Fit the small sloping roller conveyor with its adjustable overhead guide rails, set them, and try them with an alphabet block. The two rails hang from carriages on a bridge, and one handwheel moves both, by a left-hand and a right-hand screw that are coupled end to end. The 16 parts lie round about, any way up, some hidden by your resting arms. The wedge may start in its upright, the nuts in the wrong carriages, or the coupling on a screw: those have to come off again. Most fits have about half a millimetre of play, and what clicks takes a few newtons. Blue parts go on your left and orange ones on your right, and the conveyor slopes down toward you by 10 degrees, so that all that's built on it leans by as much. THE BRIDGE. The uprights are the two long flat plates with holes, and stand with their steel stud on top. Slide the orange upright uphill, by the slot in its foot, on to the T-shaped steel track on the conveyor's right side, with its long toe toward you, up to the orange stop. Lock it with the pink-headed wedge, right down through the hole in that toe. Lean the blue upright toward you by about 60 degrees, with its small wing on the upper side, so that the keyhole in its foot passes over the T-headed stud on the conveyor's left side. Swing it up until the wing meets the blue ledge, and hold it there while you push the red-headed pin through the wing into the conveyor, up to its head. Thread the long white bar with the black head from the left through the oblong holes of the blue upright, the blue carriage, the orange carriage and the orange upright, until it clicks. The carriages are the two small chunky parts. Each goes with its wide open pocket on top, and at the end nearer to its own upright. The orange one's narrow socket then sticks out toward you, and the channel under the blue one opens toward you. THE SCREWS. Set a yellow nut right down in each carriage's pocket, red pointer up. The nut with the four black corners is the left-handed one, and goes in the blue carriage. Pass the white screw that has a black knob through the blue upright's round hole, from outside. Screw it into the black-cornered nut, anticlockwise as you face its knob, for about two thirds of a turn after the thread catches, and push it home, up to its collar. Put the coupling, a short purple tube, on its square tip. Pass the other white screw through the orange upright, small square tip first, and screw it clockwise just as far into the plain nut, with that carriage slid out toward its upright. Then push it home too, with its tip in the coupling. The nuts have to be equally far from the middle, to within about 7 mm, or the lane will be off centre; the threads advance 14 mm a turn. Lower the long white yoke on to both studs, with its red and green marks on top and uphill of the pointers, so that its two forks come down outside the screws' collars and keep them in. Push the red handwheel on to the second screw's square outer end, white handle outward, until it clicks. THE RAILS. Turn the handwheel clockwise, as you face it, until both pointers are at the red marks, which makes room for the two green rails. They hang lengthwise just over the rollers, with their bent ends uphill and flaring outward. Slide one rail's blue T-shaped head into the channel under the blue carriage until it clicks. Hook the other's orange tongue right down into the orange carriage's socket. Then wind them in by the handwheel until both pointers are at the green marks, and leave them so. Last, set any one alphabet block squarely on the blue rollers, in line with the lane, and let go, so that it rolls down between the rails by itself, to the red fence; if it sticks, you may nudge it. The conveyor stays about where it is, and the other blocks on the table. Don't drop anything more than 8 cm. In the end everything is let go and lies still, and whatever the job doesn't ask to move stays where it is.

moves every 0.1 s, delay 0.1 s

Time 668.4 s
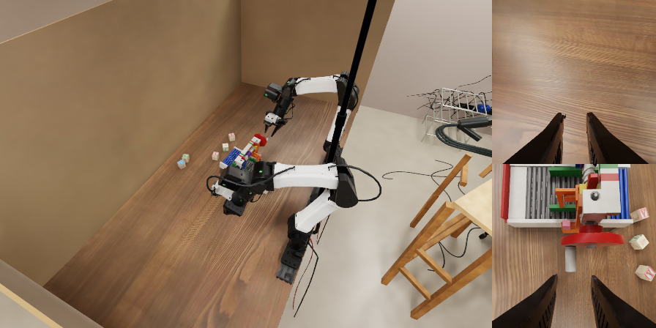C546 R525720519460586468416481552035 L481710401453586519533498594021

R501506492497498499500
R501505492497498499500
R500504494497499500500
R500502496
R500501498
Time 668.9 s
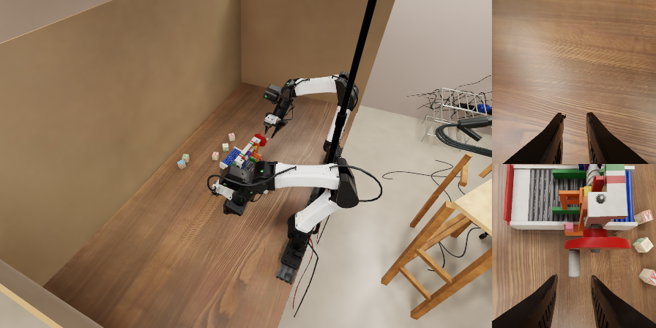C546 R526721517461585465416483551035 L481710401452586519533498594021

hold
hold
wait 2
R497507500501501499500
R495512499501502498500
R496515498500503497500
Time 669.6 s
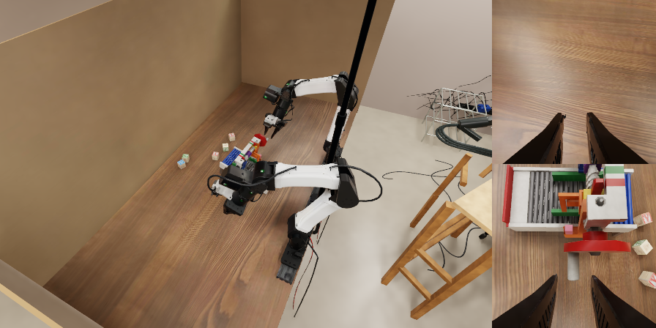C546 R524722516460585465415481550035 L481710401452586519533498594021

R498512500500504496500
R499509501501504497500
R498509501502503498500
R499510501502502497500
R499510501502502497500
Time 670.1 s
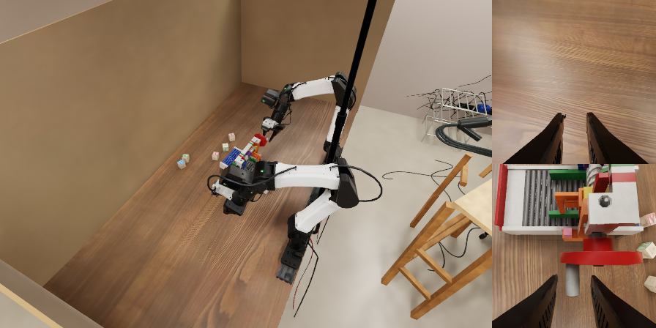C546 R523726515461585464416483551035 L481710401452586519533498594021

R500508502502502498500
R501505501
R501502500501500499500
R500500501501500500492
R500500502501501500492
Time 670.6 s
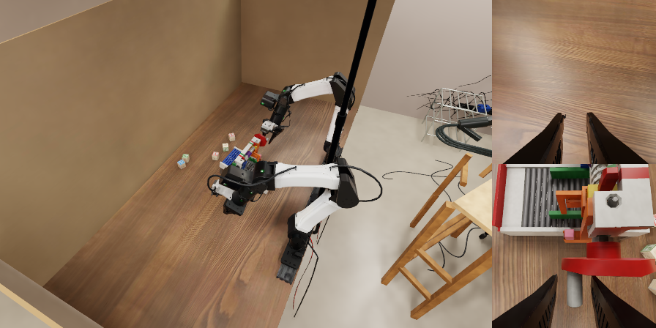C546 R522727514462585464415483551031 L481710401452586519533498594021

hold
hold
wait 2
R501500502501501499493
R501500502501501499493
hold
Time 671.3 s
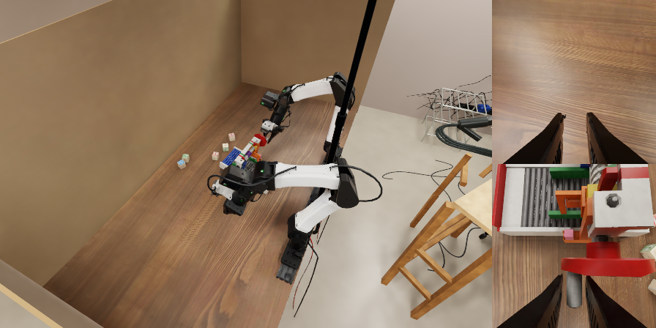C546 R522728514461585464415483551021 L481710401452586519533498594021

hold
hold
hold
R500499501501500500480
R500499500500500500480
